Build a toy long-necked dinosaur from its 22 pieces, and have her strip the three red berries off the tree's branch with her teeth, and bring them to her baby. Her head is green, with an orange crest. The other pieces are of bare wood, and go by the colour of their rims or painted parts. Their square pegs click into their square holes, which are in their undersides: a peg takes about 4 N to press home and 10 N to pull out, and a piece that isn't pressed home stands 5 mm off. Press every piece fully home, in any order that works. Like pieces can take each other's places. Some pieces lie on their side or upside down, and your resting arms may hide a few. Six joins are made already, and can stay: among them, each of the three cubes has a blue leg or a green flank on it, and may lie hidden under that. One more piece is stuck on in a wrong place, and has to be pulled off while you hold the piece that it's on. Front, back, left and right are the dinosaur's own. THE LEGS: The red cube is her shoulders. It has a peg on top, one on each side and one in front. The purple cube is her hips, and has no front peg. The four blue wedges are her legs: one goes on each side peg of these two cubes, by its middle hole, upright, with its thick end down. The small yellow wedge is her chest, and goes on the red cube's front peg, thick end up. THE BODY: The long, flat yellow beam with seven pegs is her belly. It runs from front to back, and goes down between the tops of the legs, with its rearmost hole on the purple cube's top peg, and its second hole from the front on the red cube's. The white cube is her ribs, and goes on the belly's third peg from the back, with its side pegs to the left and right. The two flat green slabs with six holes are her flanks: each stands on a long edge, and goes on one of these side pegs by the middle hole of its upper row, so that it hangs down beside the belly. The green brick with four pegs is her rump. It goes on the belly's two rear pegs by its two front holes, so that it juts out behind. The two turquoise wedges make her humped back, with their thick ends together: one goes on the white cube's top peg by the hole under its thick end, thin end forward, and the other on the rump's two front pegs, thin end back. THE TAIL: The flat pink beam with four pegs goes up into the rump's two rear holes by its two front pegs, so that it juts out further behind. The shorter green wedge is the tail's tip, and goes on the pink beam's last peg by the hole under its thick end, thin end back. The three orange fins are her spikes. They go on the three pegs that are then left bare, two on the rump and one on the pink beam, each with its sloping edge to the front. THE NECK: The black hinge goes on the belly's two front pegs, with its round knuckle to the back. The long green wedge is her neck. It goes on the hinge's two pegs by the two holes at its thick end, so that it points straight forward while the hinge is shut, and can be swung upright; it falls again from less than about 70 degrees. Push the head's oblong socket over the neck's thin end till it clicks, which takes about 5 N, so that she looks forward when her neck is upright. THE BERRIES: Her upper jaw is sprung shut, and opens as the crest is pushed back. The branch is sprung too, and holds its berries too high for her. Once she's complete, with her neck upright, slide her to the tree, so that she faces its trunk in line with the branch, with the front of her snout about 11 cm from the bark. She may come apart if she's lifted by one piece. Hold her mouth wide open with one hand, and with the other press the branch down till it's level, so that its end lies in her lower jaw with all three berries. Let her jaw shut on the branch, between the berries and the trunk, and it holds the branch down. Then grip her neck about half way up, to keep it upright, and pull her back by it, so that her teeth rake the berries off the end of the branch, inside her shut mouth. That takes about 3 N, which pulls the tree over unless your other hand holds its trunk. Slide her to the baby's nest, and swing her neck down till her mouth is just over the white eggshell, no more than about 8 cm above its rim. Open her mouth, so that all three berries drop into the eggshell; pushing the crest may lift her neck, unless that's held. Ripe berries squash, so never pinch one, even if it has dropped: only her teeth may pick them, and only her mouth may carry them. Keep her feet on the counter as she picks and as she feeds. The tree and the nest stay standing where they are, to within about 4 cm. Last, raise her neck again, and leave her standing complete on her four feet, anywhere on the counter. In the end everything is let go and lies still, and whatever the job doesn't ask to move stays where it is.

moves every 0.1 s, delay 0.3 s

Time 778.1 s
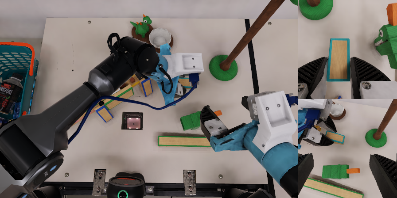C573 R541615282473567569594504533082 L523649306547587514510510401031

R474498500508485504500 L465469498503488501490
R474499501507486504500 L464471496502488502490
R474502502507486504500 L460475495501487503490
R473504502507486504500 L457479494501486504490
R473506503507486503500 L455482494500486504490
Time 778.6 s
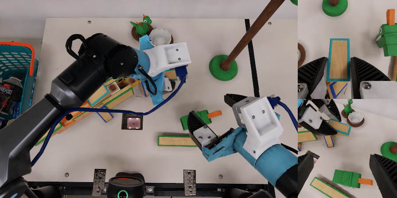C573 R531616280454559566584505554082 L510633306544586527526517405031

R471509504506486503500 L453489494499485506490
R469514506505486502500 L451496494498484507490
R471516507504487501500 L453500494498485507490
R469518507504487501500 L457509495498486507490
R466519507503486501500 L461516495497487507490
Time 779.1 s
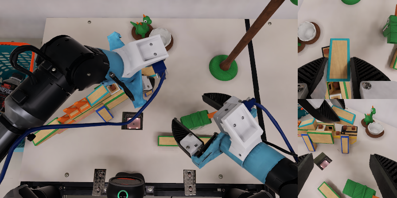C573 R521619280440552560572503570082 L495626304534587535541520411031

R466520507503487500500 L464520496497489507490
R477514506502491500500 L474515497498492505490
R481513506501494500500 L485507498499495503490
R482512505500494500500 L492501499
R483513505500495499500 L495499500
